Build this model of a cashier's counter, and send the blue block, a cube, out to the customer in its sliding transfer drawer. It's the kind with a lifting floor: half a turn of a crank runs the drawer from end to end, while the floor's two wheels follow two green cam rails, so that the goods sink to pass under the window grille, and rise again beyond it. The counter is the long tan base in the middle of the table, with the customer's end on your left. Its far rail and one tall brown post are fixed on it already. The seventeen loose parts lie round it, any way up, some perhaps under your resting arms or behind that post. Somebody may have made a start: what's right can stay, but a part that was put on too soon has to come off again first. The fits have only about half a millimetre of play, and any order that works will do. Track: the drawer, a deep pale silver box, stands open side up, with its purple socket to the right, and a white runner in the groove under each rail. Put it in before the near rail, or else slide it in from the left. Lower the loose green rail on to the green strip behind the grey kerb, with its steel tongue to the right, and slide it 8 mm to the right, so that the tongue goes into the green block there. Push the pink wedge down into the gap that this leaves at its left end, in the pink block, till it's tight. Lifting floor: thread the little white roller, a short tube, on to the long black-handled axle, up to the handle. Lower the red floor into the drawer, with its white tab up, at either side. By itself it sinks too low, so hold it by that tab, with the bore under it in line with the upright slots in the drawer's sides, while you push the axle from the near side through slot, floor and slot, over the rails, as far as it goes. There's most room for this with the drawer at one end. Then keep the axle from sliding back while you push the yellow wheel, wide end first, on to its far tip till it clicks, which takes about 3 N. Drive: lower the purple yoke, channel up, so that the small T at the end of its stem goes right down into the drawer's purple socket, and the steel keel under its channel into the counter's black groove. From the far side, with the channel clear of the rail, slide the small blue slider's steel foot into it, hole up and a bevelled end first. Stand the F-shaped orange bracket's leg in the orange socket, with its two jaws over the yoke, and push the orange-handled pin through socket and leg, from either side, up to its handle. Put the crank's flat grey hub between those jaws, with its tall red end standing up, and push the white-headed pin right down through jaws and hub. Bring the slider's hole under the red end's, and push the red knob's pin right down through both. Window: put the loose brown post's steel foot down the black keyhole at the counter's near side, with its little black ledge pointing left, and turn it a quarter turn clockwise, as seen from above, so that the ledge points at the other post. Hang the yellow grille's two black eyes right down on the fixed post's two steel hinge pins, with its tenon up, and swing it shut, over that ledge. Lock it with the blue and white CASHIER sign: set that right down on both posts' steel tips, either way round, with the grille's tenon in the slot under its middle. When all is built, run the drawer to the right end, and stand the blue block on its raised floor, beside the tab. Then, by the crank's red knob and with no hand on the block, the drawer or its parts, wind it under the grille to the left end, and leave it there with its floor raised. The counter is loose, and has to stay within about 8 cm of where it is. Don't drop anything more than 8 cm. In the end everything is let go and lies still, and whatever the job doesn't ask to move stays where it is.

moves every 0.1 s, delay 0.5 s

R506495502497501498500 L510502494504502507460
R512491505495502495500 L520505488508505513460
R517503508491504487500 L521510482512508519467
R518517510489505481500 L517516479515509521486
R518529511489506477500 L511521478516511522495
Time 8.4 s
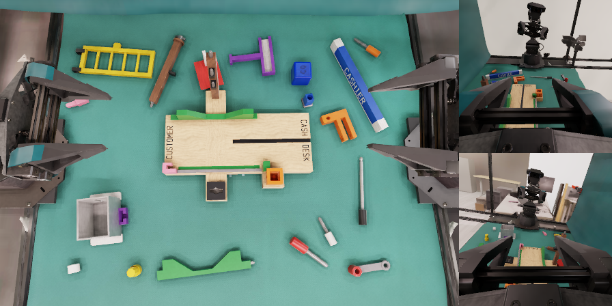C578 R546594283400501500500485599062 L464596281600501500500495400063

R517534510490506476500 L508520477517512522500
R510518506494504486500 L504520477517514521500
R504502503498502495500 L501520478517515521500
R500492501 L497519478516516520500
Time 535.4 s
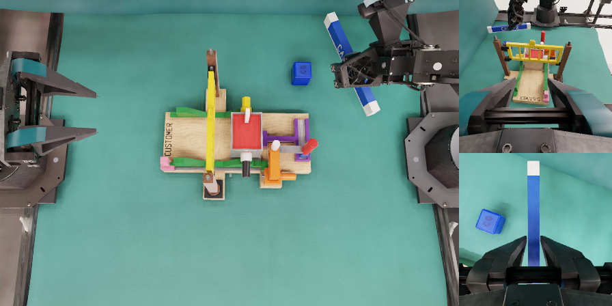C578 R564651334483587547594500533017 L456608288592538508509499400049

R439458476502508504490
R441459471502508504490
R444460465501507504490
R445461461500507504490
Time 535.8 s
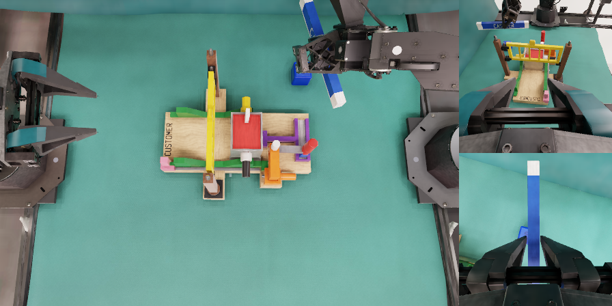C578 R545637333489586550597499523017 L456608288592538508509499400049

R447465456499506503490
R449468452498506503490
R451475449497505503490
R453480449496504503490
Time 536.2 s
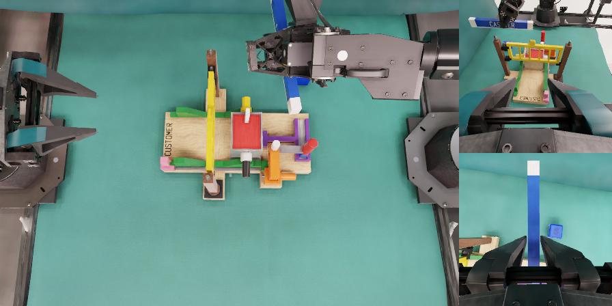C578 R526626325493585553599500512017 L456608288592538509509499400049

R465483458496503503490
R478483466496502503490
R489483480498501503490
R493485486499498504490
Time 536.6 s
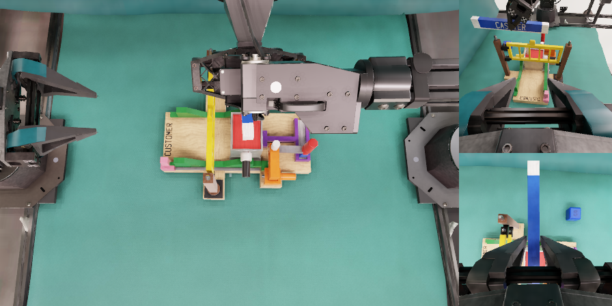C578 R508617310498586551600501503017 L456608288592538509509499400049

R495486488500497504490
R496487488500496504490
R496488488500496504490
R496488489500496504490
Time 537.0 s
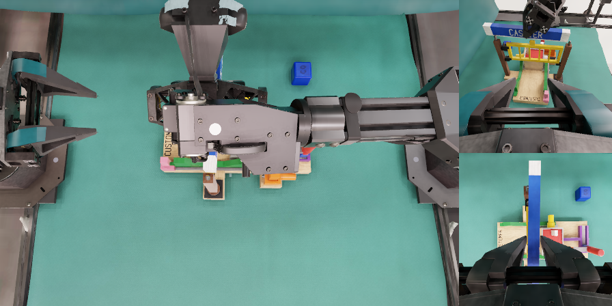C578 R498616298502588547600499497017 L456608288592538509509499400049

R496488490500496504490
R497489493500497503490
R502491503
R503494509500503501490
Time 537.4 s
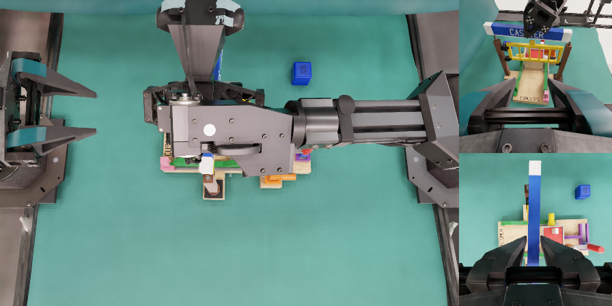C578 R497615298503588547600499496017 L456608288592538509509499400049

R503495509
R502497508
R502498505
R501498502
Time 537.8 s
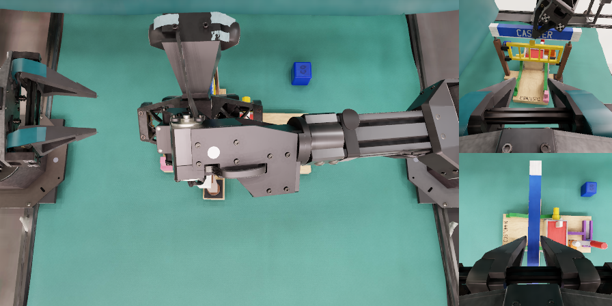C578 R495614292498588547600502502017 L456608288592538509509499400049

hold
hold
hold
R503504500
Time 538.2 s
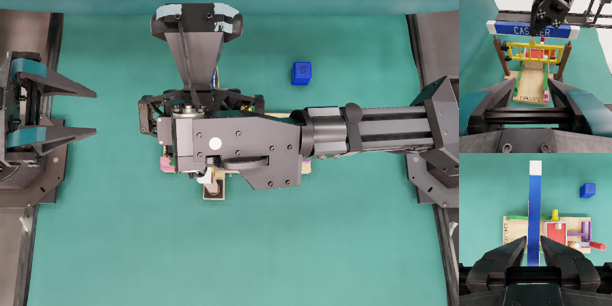C578 R496613294498588547600502501017 L456608288592538509509499400049

R507508500500499499490
R502509499500497500490
R496510498500497502490
R496508498
R499506498
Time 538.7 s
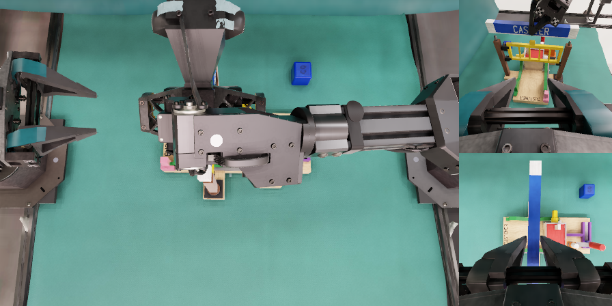C578 R496612295498588547600503500017 L456608288592538509509499400049

R501506499
R501506498
R501506499
R501506498
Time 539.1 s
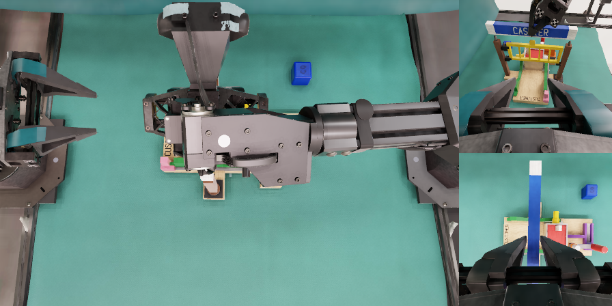C578 R496614295495588547600505502017 L456608288592538509509499400049

R501506498
R501507499
R501507498
R501507499
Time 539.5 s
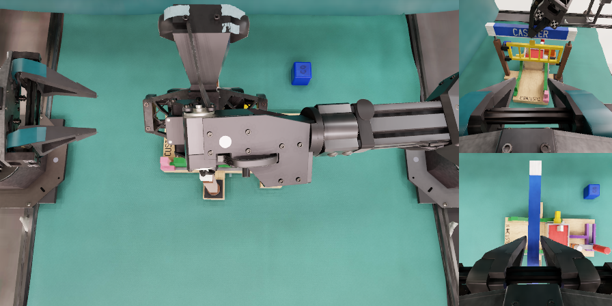C578 R496614295494588547600506502017 L456608288592538509509499400049

R501507498
R501509498
R501510498
R501510498
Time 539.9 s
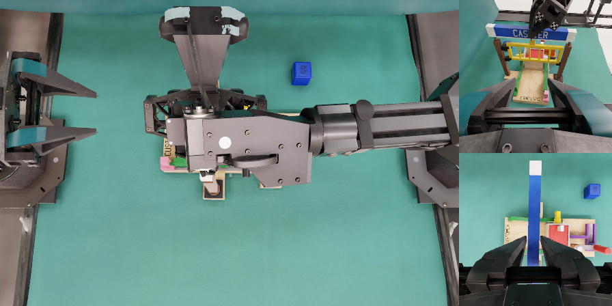C578 R496615295494588547600506502017 L456608288592538509509499400049

R501511498
R501512499
R500511498
R499510498
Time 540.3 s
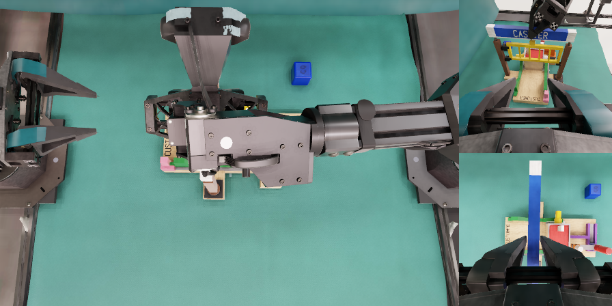C578 R496615295493588547600506502017 L456608288592538508509499400049

R499510498
R500509498
R500510498
R500510498
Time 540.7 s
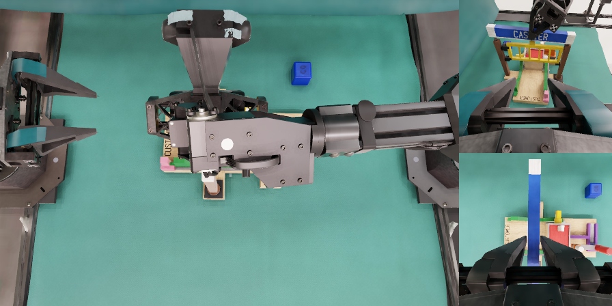C578 R496616295493588547600507502017 L456608288592538509509499400049

R500510498
R500509499
R500508499
R500507499
R499505499
R499505499
R500506499
R500506499
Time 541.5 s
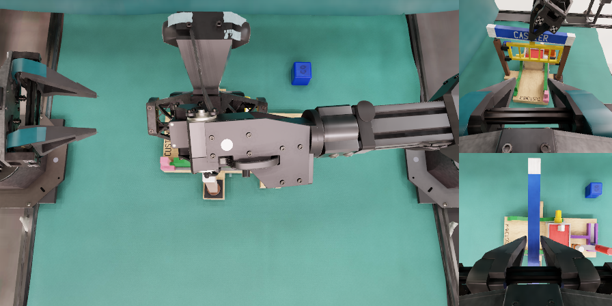C578 R496617295493588547600506502017 L456608288592538509509499400049

R499505499
R499505499
R499505499
R499505500
R500506499
R500505499
R499503499
R499501500501500500490
R499501500
R499498501
R499498502
R500498501
R500498501
R500497501
R500498502
R500498502500500500490
R500500502499500500490
R500500502498500500490
R500499502
R500501502497500500490
R499501502497500500490
R500500501497500500490
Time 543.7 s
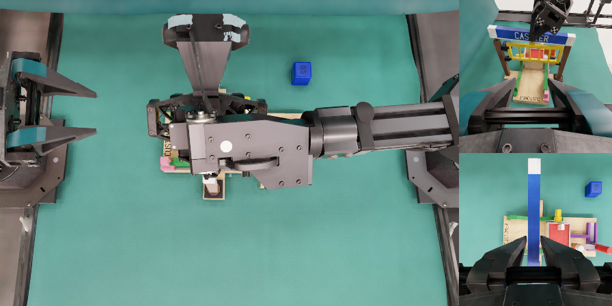C578 R496617294494588547600506502017 L456608288592538509509499400049

R501500502498500499490
R501501502498500499490
R501501502
R501502502
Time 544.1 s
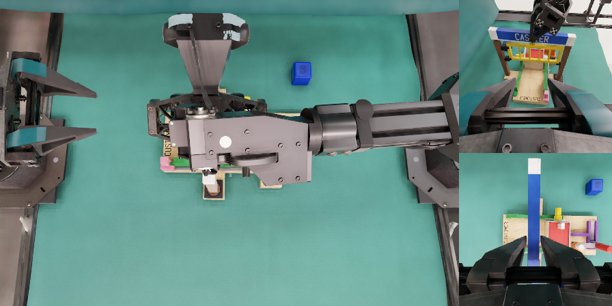C578 R496618294494589544600506502017 L456608288592538509509499400049

R500502502
R500502502499500501490
R500502502
R500502501
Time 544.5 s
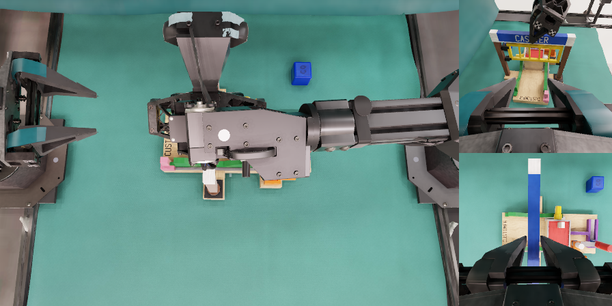C578 R496619294495591542600505502017 L456608288592538508509499400049

R500502502
R500502502
R500502502
R500502502
R500502502
R500502502
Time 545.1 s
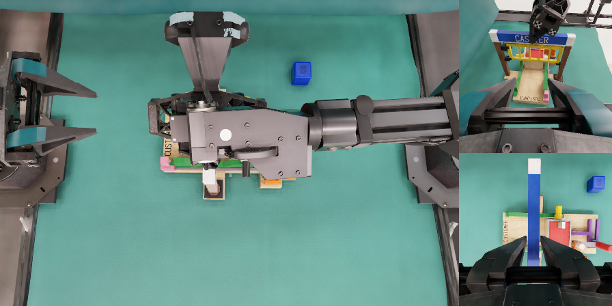C578 R496619294494590542600506502017 L456608288592538508509499400049

R500502502
hold
R500502502
R500501502
R500502502
R500501500499500500536
R500500499500500499536
R500500499500500500528
R500497500500500500508
R498492500500500502500
R495488500500500504500
R495483498500500504500
R496480495500500504500
R506476495500500502500
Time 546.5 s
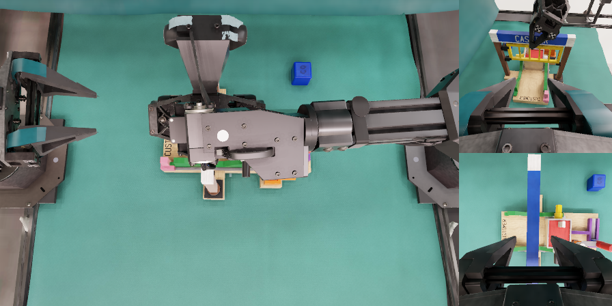C578 R496621294495591541600505502051 L456608288592538509509499400049

R514474492500499500500
R522467502502500500500
R527462512503501501500
R532474525504502501500
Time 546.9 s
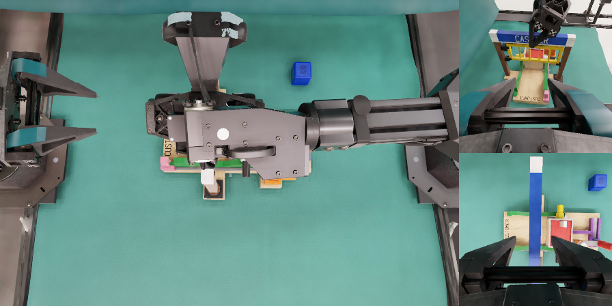C578 R495619294494591541600507501051 L456608288592538509509499400049

R536488534505502500500
R532499534505502500500
R528505529504502500500
R526507521503501501500
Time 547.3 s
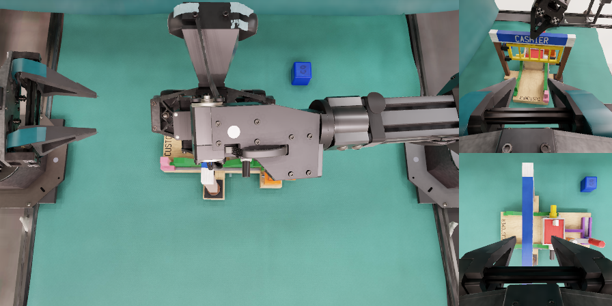C578 R500613294496591542600504501051 L456608288592538509509499400049

R525505518502501503500
R528511518502501503500
R531516520502501503500
R536532520502501500500
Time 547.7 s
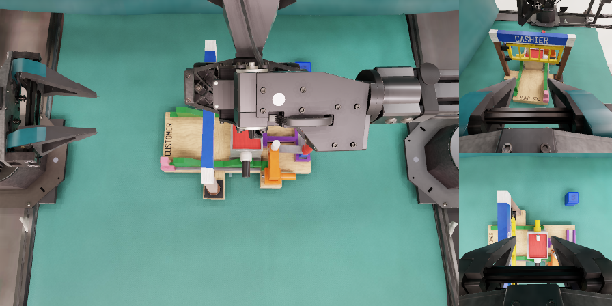C578 R511612303499589546600502499051 L456608288592538508509499400049

R540544520502501499500
R542553519501501498500
R543555518500501497500
R542556517499501497500
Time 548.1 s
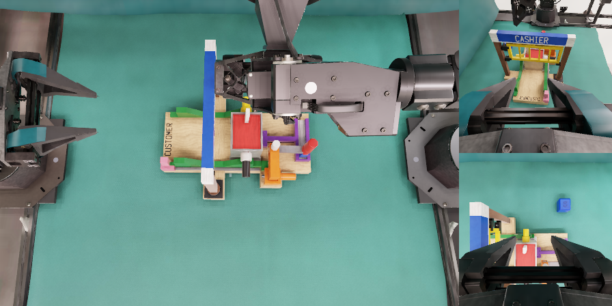C578 R520618309499588548600502499051 L456608288592538508509499400049

R541556516498500497500
R524539517499500502500
R506522518500500507500
R499509512500500506500
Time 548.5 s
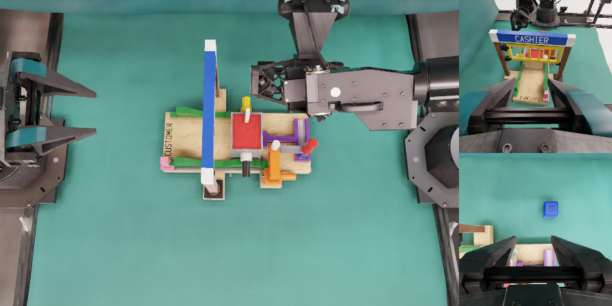C578 R533635316502587549600500497051 L456608288592538509509499400049

R500504506
R502502502
R501500501
hold
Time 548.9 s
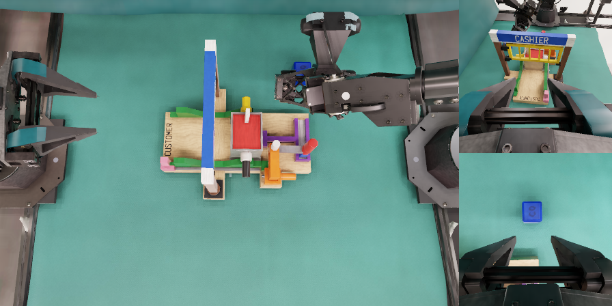C578 R544652321502588547600499497051 L456608288592538509509499400049

hold
R506517504500500497500
R510534507499499494500
R505535510499498496500
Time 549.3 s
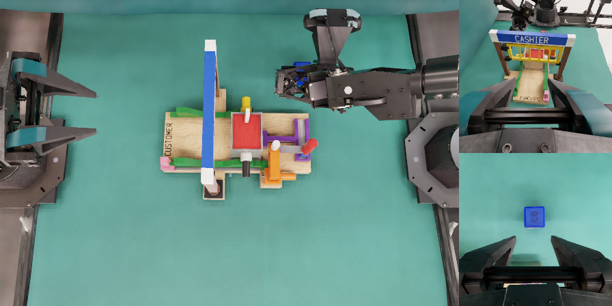C578 R544654324498588547600503497051 L456608288592538508509499400049

R500526513499499500500
R498518511
R499515509
R500512508
R499510507500500501500
R500507506
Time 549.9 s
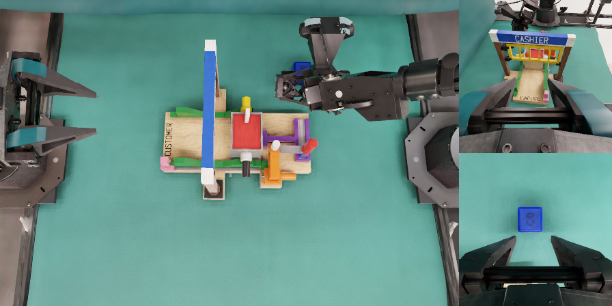C578 R545663327500589546600500499051 L456608288592538508509499400049

R500504504
R501503502
R501503501
R501502501
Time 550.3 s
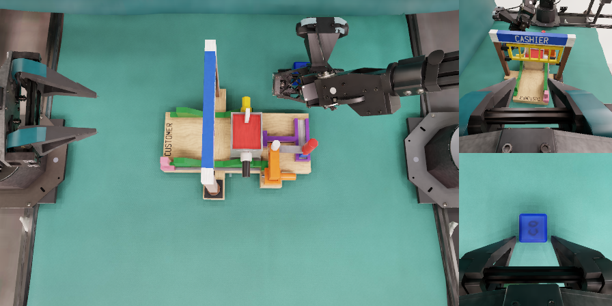C578 R544667329499589546600501499051 L456608288592538508509499400049

R501502500
hold
R501502501
hold
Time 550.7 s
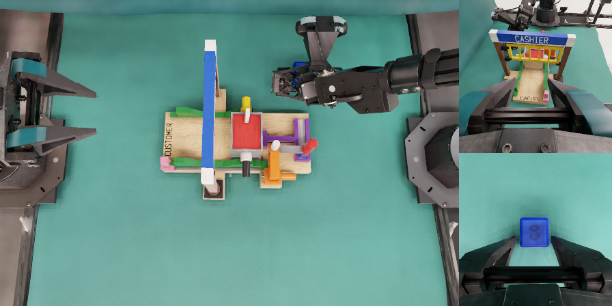C578 R544668330498589546600502500051 L456608288592538508509499400049

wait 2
R500500500500500500460
R499499500500500501460
R500500500500500500462
R500500500500500500462
R500499501501500500462
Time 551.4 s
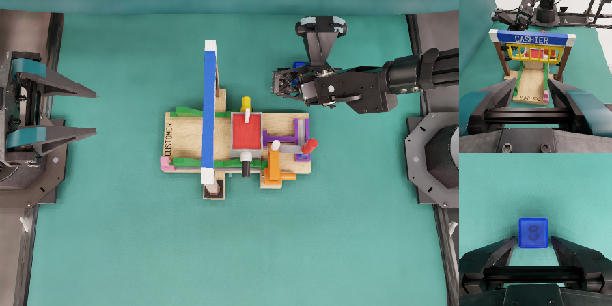C578 R544668330499589546600502499051 L456608288592538508509499400049

hold
hold
hold
hold
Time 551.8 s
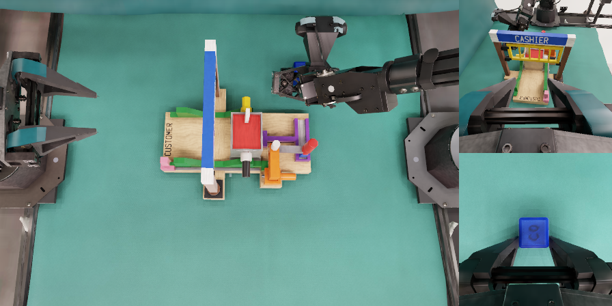C578 R544668330499589546600502499039 L456608288592538508509499400049

R498487500500500502490
R497475500500500503490
R495467497500496504490
R493467494500494504490
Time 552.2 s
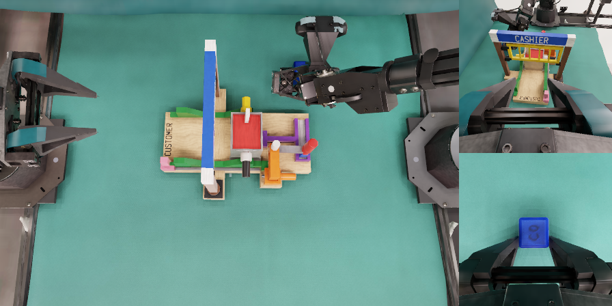C578 R544668331499588547600502499039 L456608288592538508509499400049

R493470486497486501490
R493473478495478498490
R491473471493472498490
R491475466493469498490
R493477465494469499490
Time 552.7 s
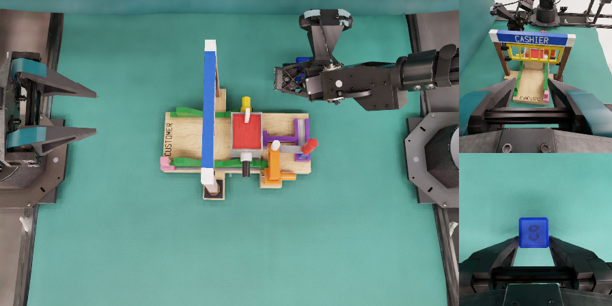C578 R544662330497589546600503501039 L456608288592538508509499400049

R494478465495468500490
R494479465496468501490
R493478466496467503490
R491479466497467504490
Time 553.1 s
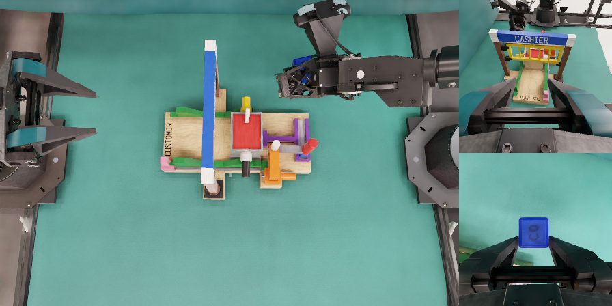C578 R542653324488591539596501529039 L456608288592538508509499400049

R490479466498468504490
R485482466500468505490
R482483467500468506490
R474488470500470506490
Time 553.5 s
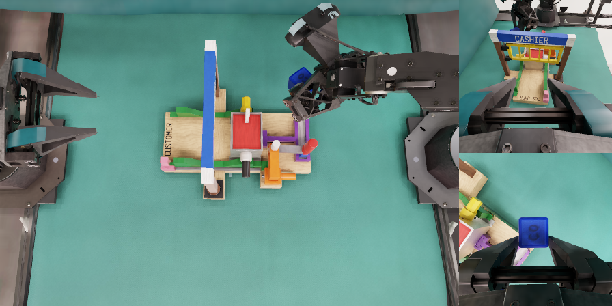C578 R539645313477594526577501564039 L456608288592538508509499400049

R467489473501473506490
R462492477501477507490
R462496480501480507490
R466498485501486507490
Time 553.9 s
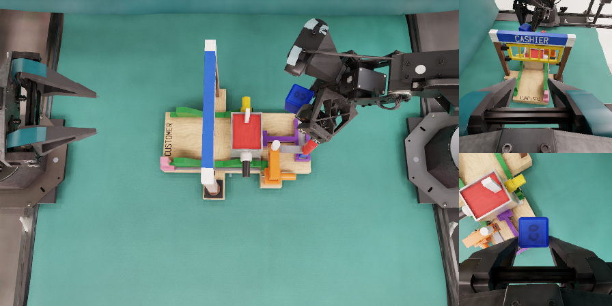C578 R535640303466593514544503590039 L456608288592538508509499400049

R471499490500492506490
R476500492500495504490
R479500495500497504490
R481500494499497503490
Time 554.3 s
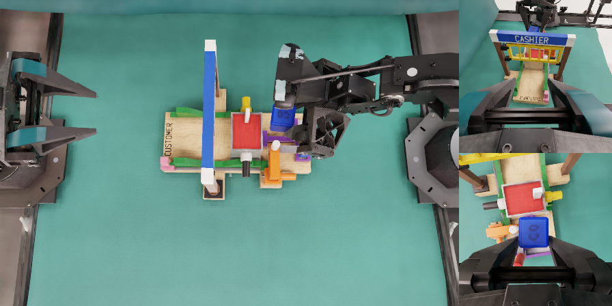C578 R526638295459591503513502599039 L456608288592538508509499400049

R482499495499498503490
R484499496500498503490
R484499496500498504490
R486497496500498504490
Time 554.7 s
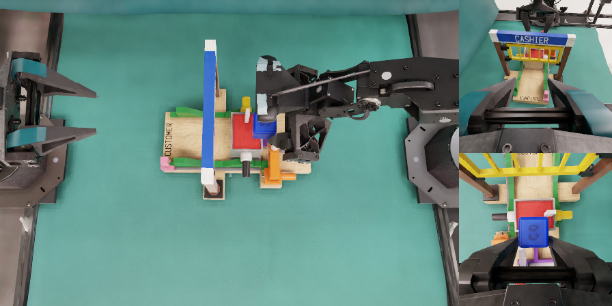C578 R518639292456590500504502600039 L456608288592538508509499400049

R487495495500499504490
R490495495500499503490
R491494495500499503490
R492495496499499503490
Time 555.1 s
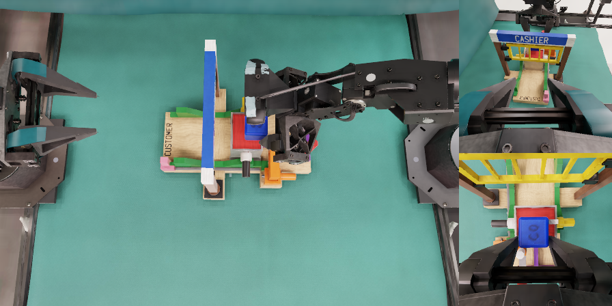C578 R515641292456590500502502600039 L456608288592538508509499400049

R492495495499499503490
R493495496
R494495496
R497498498
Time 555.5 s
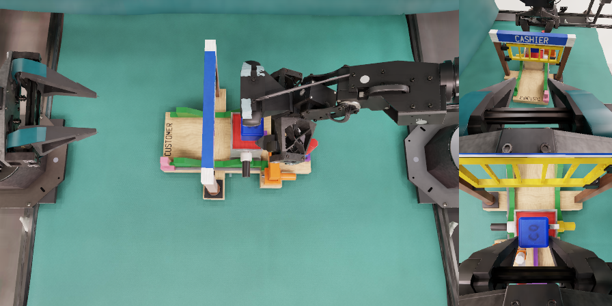C578 R514641292455589500502501600039 L456608288592538508509499400049

R498499499
hold
hold
hold
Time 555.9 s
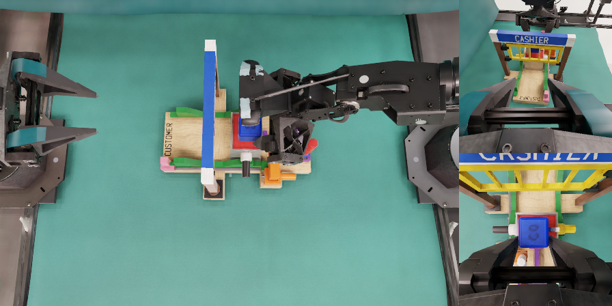C578 R512640292453588499502502600039 L456608288592538508509499400049

hold
R499503500500500503490
R498505500499500507490
R500508500498500508490
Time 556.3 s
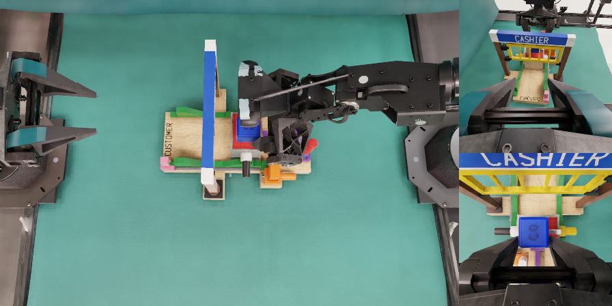C578 R511640291453588499501502600039 L456608288592538508509499400049

R504507501499501504490
R505504503
R505502502
R505502503
R506502503
R504501503
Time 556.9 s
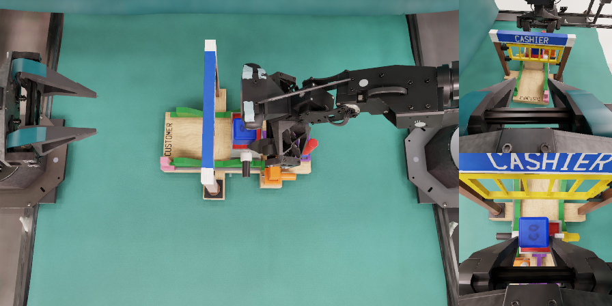C578 R509641290446584497499503600039 L456608288592538508509499400049

R502498502
R501499501
hold
hold
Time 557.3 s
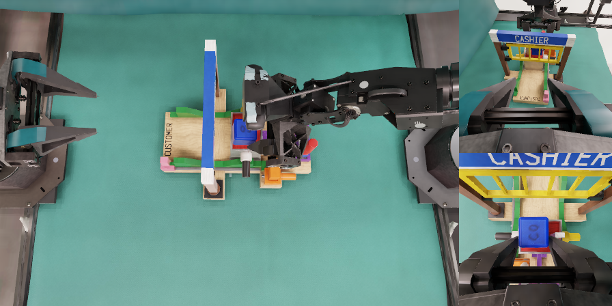C578 R510642290446584497499503600039 L456608288592538508509499400049

hold
R502506500499500499490
R505511500
R502511500
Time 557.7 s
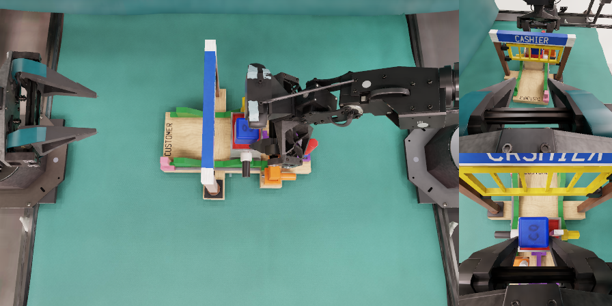C578 R511641291446584498500503600039 L456608288592538508509499400049

R500509500499500500490
R499508500
R499509501
R500511500
R500511499
